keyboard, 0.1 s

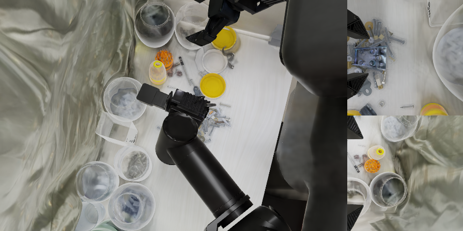R 41 781 416, -55 83 12, 16 -3 99, 103. L 26 995 188, -2 100 1, 40 0 92, 60. Camera 1049, 0 98 21, 100 0 0

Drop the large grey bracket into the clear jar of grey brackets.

L> d1 f7 s1 x2
